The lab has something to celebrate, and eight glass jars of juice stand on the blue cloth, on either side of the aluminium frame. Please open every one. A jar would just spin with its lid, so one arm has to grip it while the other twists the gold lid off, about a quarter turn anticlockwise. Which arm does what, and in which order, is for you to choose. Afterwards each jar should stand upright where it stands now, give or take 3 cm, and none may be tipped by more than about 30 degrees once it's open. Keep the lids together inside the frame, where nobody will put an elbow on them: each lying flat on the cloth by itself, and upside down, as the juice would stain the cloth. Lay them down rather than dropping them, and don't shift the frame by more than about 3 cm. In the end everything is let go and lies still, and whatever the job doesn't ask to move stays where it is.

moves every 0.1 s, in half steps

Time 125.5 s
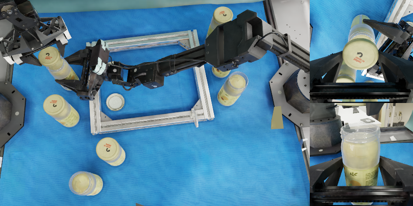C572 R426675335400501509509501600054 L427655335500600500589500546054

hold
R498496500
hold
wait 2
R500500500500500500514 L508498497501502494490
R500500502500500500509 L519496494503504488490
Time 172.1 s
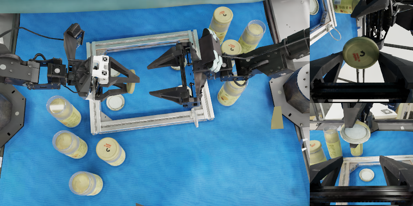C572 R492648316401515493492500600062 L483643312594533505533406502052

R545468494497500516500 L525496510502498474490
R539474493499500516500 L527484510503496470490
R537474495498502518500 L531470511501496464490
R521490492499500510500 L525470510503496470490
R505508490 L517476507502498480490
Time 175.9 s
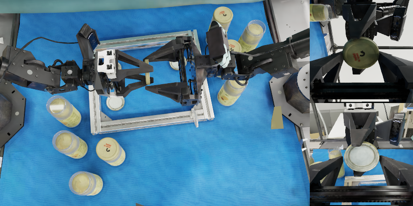C572 R491635314400500493493500600062 L493634314600500507500400501052

R498494502500500500478
R498494504500502500478
R498492502500500502486 L500500500500498500514
R498492500500500502486 L500500498500500500511
R510492501500500502486 L496500500500500500508
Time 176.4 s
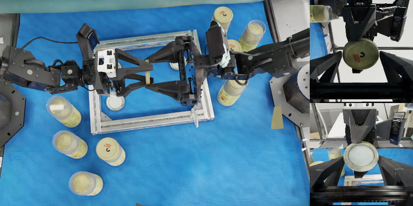C572 R490635314400501493493501600055 L493634314600501508500400501061

R522492504 L492500495
R547508508501502494490 L478500496
R567530512499504484490 L462504497
R563536513502504482490 L460508497
R555548517500504472490 L450508494
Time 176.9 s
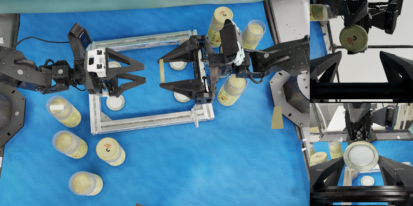C572 R499638316401509495495502600055 L488633314600499507499400501062

R550560520501506464490 L440510493
R542570526502508456490 L438512499508498503500
R532574531502508452490 L442516501518498503500
R519572534502508452490 L451518510528496506500
R507562535502510454490 L457520514534496507500
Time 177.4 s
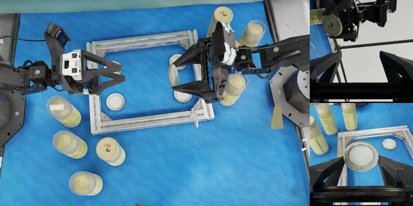C572 R506653320409541499500502600055 L476633314600498509499401488062

R495556534500510456490 L462522521537494509500
R491558531500508454490 L466524523541492509500
R491560533500508452490 L470524526543492510500
R489558533500508454490 L474524526541492509500
R487556533500508454490 L476522526539492511500
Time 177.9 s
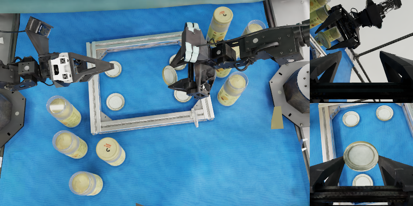C572 R504666326429570503506501600054 L470634320599498514505410456062

R489556535500506454490 L476524526539490511500
R489552533500506454490 L478526528539490513500
R489548533498506456490 L480524528539490513500
R494546530498506456490 L479524532537490513500
R496546528496504453490 L479524530537490513500
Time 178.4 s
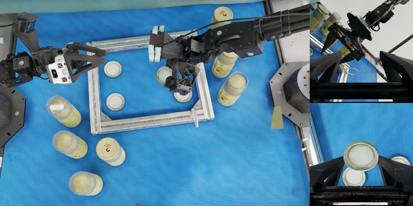C572 R502678331458591504510500600054 L466635326598499521514430430062

R496540528496504455490 L479524530537490515500
R500538526496504455490 L480520528537490513500
R500534522496504457490 L480520528537490515500
R502530520497504462490 L480520526537492515500
R505528516497504468490 L480520524537492515500
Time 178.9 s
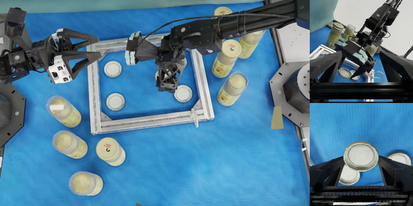C572 R502687334490600501512500599054 L462635332596498528524457413062

R503526516496504472490 L482522525537490517500
R499522514497504484490 L482520523535492517500
R499518510501502494490 L484520519529492514500
R497510508 L487522515519494514500
R496508506 L489520509515496511500
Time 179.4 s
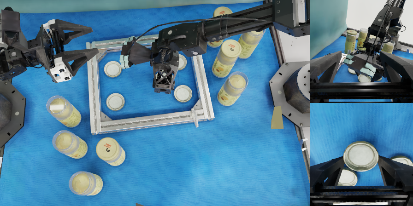C572 R503693336500600500513500599054 L459635336595498533532482407062

R498508506 L489520511517496511500
R498508506 L489522511517496511500
R498508506 L491520511515494511500
R499512506 L491520509515494511500
R499506506 L494520505507496509500
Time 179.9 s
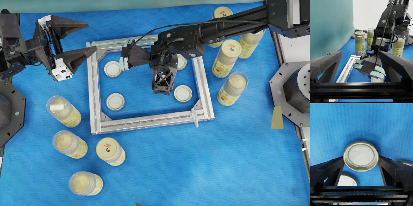C572 R502696336500600500513500599054 L457635338593497535535499406062

R502500504 L496522502499498506500
R502496504 L496520502
R502498504 L496520502
R501496506 L496520500
R501496506 L496520500
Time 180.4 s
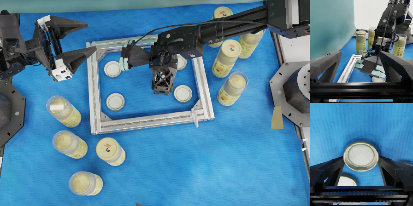C572 R502696336500600500513500599054 L457636339593498536536499407062

R502496504 L498516502
R502496504 L500510500
R502498504 L500506500
hold
hold
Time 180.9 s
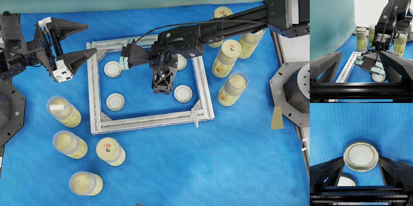C572 R502696336500600500513500599054 L457638339593500536536499407062

hold
R500496500
hold
R502498500500500500514 L499526512501498506500
R500496498500500500510 L496556524501496514500
R500496500500500500507 L496546524501496512500
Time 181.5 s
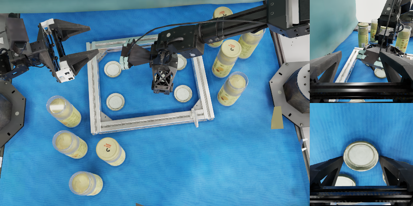C572 R502696336500600500513500599061 L457643341593504538538501407062

L498548528501496512500
L503558530503496514500
L505570539500494518500
R498486498 L513570539501496516500
R496474500500500502500 L525564542503496514500
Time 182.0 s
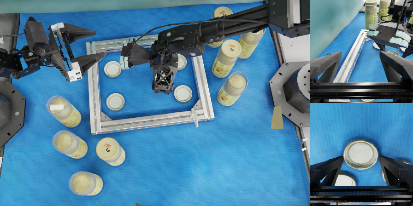C572 R502695336501600500513500599062 L458658348590516540540505408062

R494464499 L531560543505498512500
R490472499 L524538530503498506500
R490464501 L536528529
R488456501 L554528531502500500500
R488446501 L565534534502502500500
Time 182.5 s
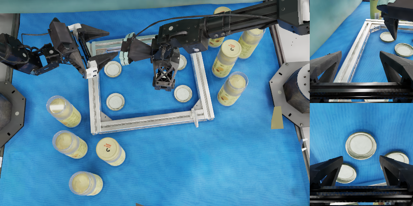C572 R503688336501600500513500599062 L465669355588521541541507409062

R488458501 L550520522
R505452516502504502500 L557508517
R522446528504508500500 L571506518504502494500
R535436539504514498500 L585506515503504492500
R530456531504510498500 L563500509503504492500
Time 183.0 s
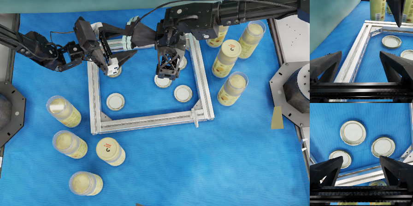C572 R506676341501600502518498598062 L478675359589520541540507409062

R536464531504512496500 L565494510503504490500
R539460533504516496500 L575492510501502490500
R549454542504520494500 L587488511501502488500
R535466535502516496500 L570486504501504490500
R537470533500518498500 L568484506501504490500
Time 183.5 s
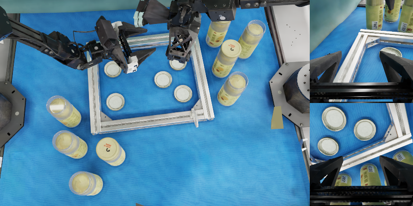C572 R515667348503600504530495595062 L492677362590516540539505408062

R543466534502520498500 L578482509501502488500
R549456542502524498500 L590482510501502486500
R535470533502518498500 L570478502503504488500
R539476533500520498500 L566478504503504488500
R547474538500524498500 L572476506501502488500
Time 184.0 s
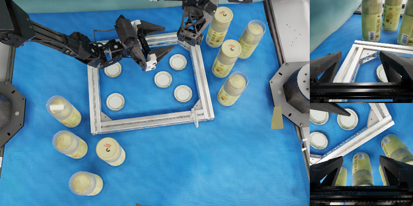C572 R524659356503600505545494589062 L506678365592511539539503408062

R554472545502528498500 L580476507501502488500
R558478549500534500500 L584474503501504488500
R554488545498534502500 L578472503501504486500
R545496536496528502500 L566468506503502488500
R538502529494526501500 L556468503503502488500
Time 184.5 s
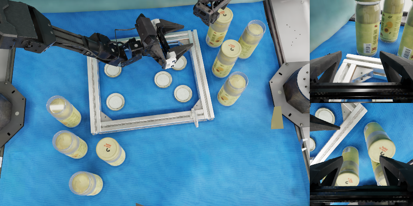C572 R535653366502600505565495576062 L520679367592506538538500407062

R530506523494522501500 L548466500503502490500
R526508520494520501500 L542464500503502490500
R521508516496518500500 L536464499503502490500
R511508511496510500500 L528464496503502492500
R507510509496508500500 L526464496503502492500
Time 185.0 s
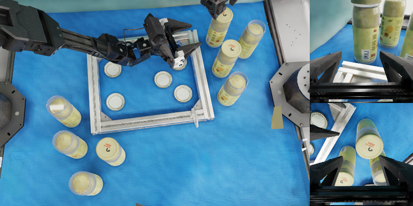C572 R540653370501600502574498567062 L526679368593504538538500407062

R509512509496508500500 L526464496503502492500
R511510511496510500500 L528462496503502492500
R511510511496510500500 L528462496503502492500
R511510511496512500500 L529462492503504492500
R507510507496508500500 L523464494503502492500
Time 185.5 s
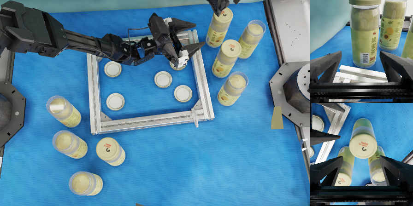C572 R542653372500600501578500562062 L528679369593503537538500407062

R502508504 L519462494503502492500
R500510502 L515458493503502492500
R498510500 L513460493502502494500
R498508502 L513458493502502494500
R498510502 L512460495502502494500
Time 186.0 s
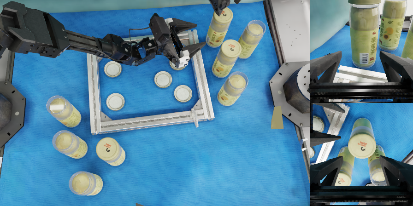C572 R543653372499600500579501561062 L529680368593503537537499407062

R498510502 L512460495503502492500
R498508502 L508464497502502494500
R498506500 L504472498
R498504500 L502482498
L500492500
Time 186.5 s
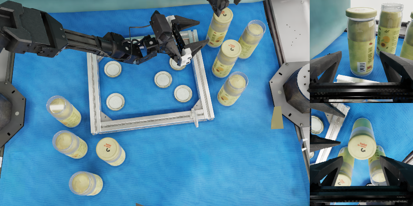C572 R543654372500600500580500561062 L531675368593500536536499407062

hold
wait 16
R502518502500500498500 L516502505
R506534502500500496500 L529504510
R506548501 L545504518
R508552497 L549520518
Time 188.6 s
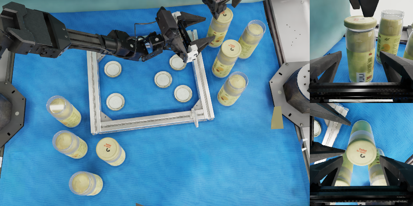C572 R542658373500600500579500561062 L535672369593499536536499407062

R506546497 L551522518
R506540497 L548518520500502502500
R506524495 L541518517
R506512495500500498500 L533520515
R504506496 L519518512
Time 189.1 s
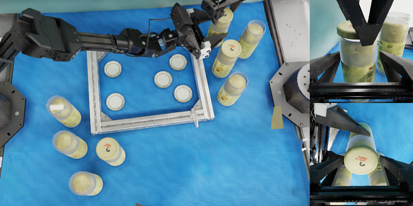C572 R543664373501600500579499561062 L545673372594499535535499406062

R504504496 L509520509
R506504497 L503518506
R504504494 L502516504
R506506495 L499514506
R504502496 L500516504
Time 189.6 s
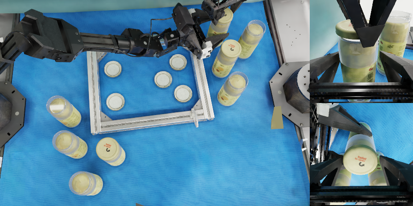C572 R543664373501600500580499561062 L546674372594500535535499406062

R502500496 L500510504
L500506502
L500502504
hold
R500498498500498502478 L500500504500498500478
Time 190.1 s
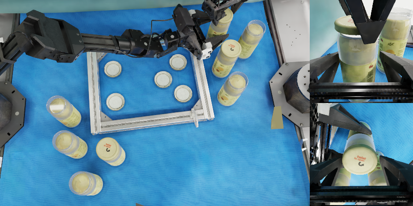C572 R543665373502600500580499560062 L546675372594500535535500406062

R498494500502498502478 L500500504498498500478
R500494502502498502487 L500500500498500500487
R500494500502496502488 L500500500500500500487
R500496500500482502488 L500500500500500500487
R498496502500468502490
R498496502500448502490
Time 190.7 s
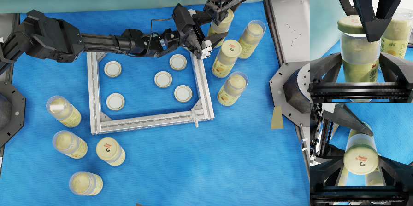C572 R543665372501600500571499571053 L546675373593500536536499407054

R500496502500436500490
R498496502500420502490
R498496502500410502490
R498496502500398502490
R500496502500390500490
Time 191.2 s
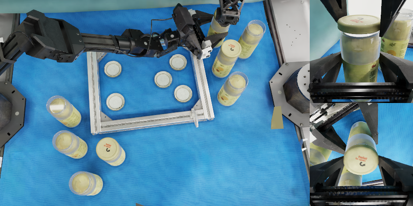C572 R544665372501600501507499600053 L546675373593500536536499407054

R500496502500384500490
R500496502500380500490
R500498500498382500490
R498498500498386500490
R500488500498432502490
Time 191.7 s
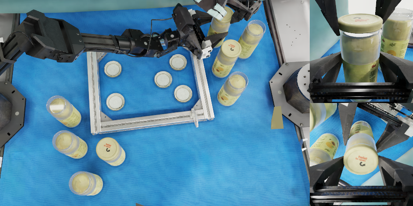C572 R545664372500600501425500566053 L546675373593500536536499407054

R500478502500474502490
R498478502
R498476504
R496476506
R493474507
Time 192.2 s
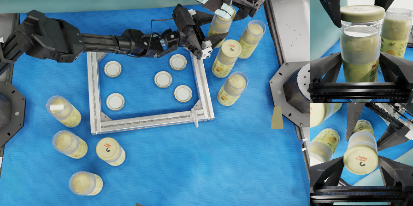C572 R545661372500600501421500561053 L546675373594500535535499406054

R493474507
R493474507
R493476507
R494482505
R494488505
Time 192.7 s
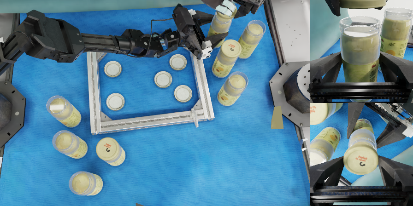C572 R545658372500600501421500561053 L546675373594500535535499406054

R493490507
R493490507
R493490507
R493492507
R496494506
hold
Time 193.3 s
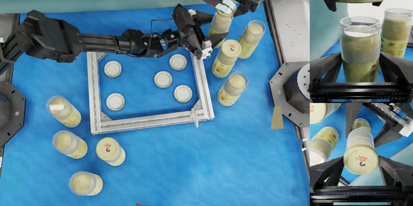C572 R544657372499600501420499560053 L546675373594500535535499406054

hold
hold
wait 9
R493494491502498504490 L500500500500500500514
R485490483503496510490 L500498500500500500509
R478486470506492519490 L500500500500500500507
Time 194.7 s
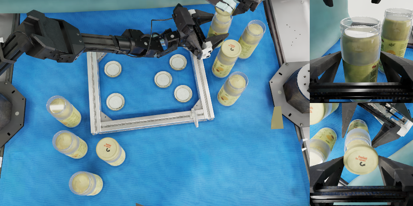C572 R544656372497600502421496561053 L546675373594500535535499407061

R472486455510488523490
R464490445512484527490 L490494499
R459492436512482529490 L480488496500498498500
R456494432511482531490 L465484491
R452496428511482533490 L455476486
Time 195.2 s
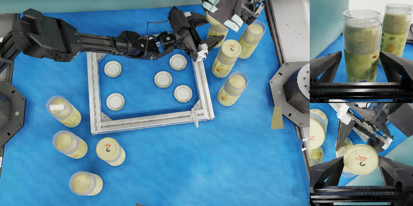C572 R534652362472595511418470549053 L542677372593501536536498407062

R448498425509482535490 L444476479
R448502425509482535490 L434478476
R465504443506488525490 L449484482
R468506449504488522490 L450482476502502502500
R466508449506488523490 L441484463501504506500
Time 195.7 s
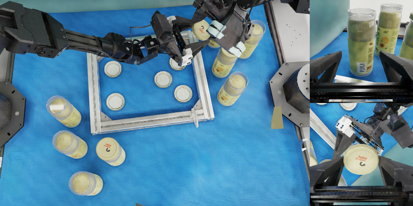C572 R524650350450586513422449537053 L530675367593501536536498407062

R464506445506486525490 L436482454501506506500
R465506443504486522490 L436484446499508508500
R464506445504486522490 L437482442499510512500
R464508445504486524490 L437484435499512514500
R477510458503490516490 L456490450499510510500
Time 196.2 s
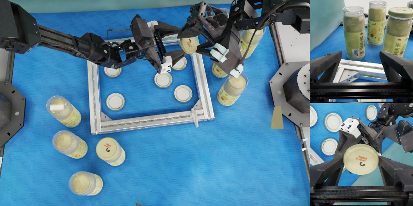C572 R515650340433574511430433526053 L516671357595507531531500405062

R479510462503490516490 L454494448499510510500
R475508460502490520490 L447492443499512512500
R470510451504488522490 L439488437497512514500
R479512460503490514490 L456492450497510510500
R481512462503490514490 L456494448497510512500
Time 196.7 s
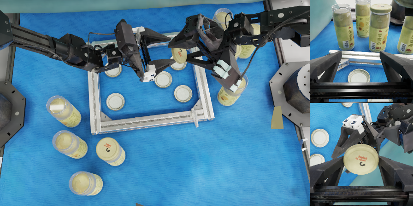C572 R509648333422562508440422518053 L506668348596514525525501403062

R479512464502490518490 L449494444499510512500
R474512456502486522490 L441488435499512512500
R483512464501490514490 L456496450497510510500
R483510466501490516490 L458492450499510508500
R481512466502490518490 L450486446499510508500
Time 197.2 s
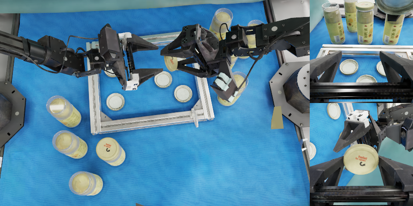C572 R503647328413549505452413511053 L496663338597518518518502402062

R477508462502488522490 L445478435498510506500
R487512469501492514490 L462492453498508506500
R488508473501492514490 L465486457498506502500
R486504473500492518490 L462476455498506498500
R483502468500490522490 L458462446499508494500
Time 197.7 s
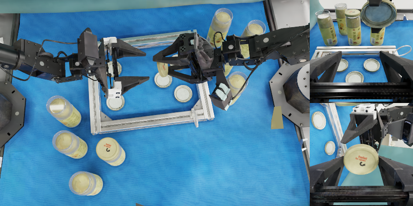C572 R498645323406534501466406506053 L488654328598516513513501401062

R490508471499492514490 L469480459498506496500
R490502473501492516490 L473476462501504494500
R486494475500492520490 L471468459499504490500
R486492475502492522490 L470462453499506488500
R494496477501494514490 L479480464501506494500
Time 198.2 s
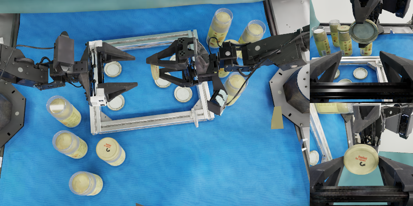C572 R493642320402519498481402503053 L482643320599506510510500401062

R488488475500494518490 L481482466501504492500
R480476472502492526490 L481470462499504488500
R480474474502494524490 L489484467501506492500
R486476479500494518490 L500506482
R490482481499496512490 L506520497
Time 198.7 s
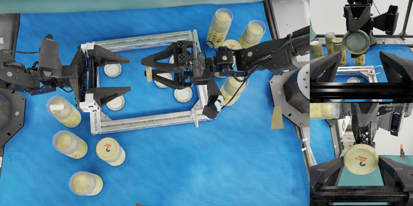C572 R490638318400506496494400500053 L480636314600497507507499400062

R491484485499496510490 L508524497501500508500
R491486483497496510490 L510522499499500508500
R493486483499496510490 L510522499499500506500
R495492484498496506490 L510520499
R499494486 L508520499
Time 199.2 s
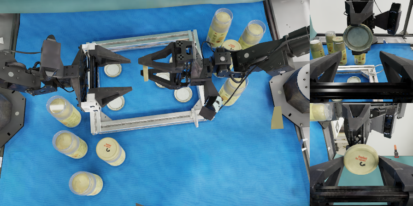C572 R488635317400500495500400499053 L481637315600498508508499400062

R499496488 L508518497
R501498488 L506516499
R501500490 L506516497
R501498490 L504512496
R501502494 L504506498
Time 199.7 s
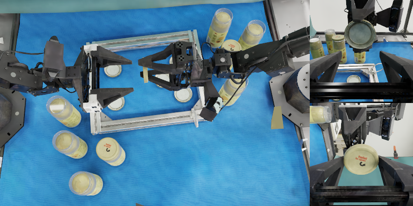C572 R488635316400499494501400500053 L481638315600499508508499400062

R500500496 L502504498
L500504498
hold
hold
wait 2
L514500501
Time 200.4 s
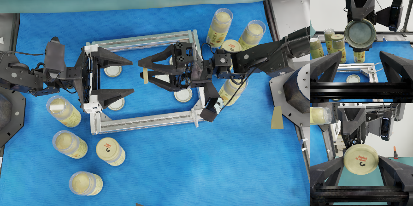C572 R488635315400499493501400501053 L482639314600500507507499400062

L530500505
L540496505
L544488504
L534472505
L522454504500500498500
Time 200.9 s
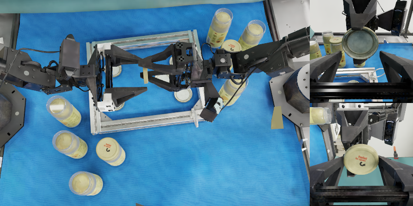C572 R488635315400499493501400501053 L489637315600501507507499400062

L512460501
L504464500
L500484502
L500494502500498498500
L500494502498498498478
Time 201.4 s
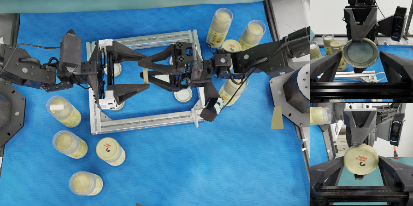C572 R488635315400499493501400501053 L490634315600500508508499400058

L500496502498500498478
R500500498500500500514 L500496500498500498486
R500500500500500500510 L502494500500500498486
R504498500500500500508 L488494501500500498486
R508500501 L476496500
